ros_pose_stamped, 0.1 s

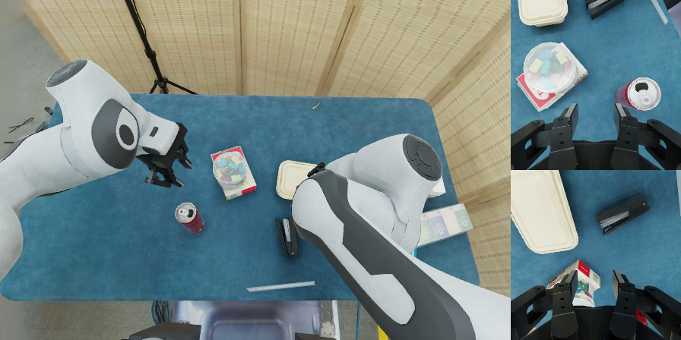R 423 -87 218, 10 34 -94, -97 26 -1, 41. L 458 208 216, -6 -32 -94, -97 23 -1, 41. Camera 209 17 840, 40 1 -92, 9 -100 2
right_pose: {position: {x: 0.4226, y: -0.0871, z: 0.2176}, orientation: {x: -0.600, y: 0.779, z: 0.104, w: 0.146}}
right_gripper: {position: 0.0414}
left_pose: {position: {x: 0.4578, y: 0.2078, z: 0.2156}, orientation: {x: 0.610, y: -0.774, z: 0.110, w: 0.127}}
left_gripper: {position: 0.0413}

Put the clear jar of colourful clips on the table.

right_pose: {position: {x: 0.4461, y: -0.0537, z: 0.1945}, orientation: {x: -0.578, y: 0.788, z: 0.126, w: 0.169}}
right_gripper: {position: 0.0416}
left_pose: {position: {x: 0.4883, y: 0.1972, z: 0.1932}, orientation: {x: 0.582, y: -0.786, z: 0.124, w: 0.167}}
left_gripper: {position: 0.0415}
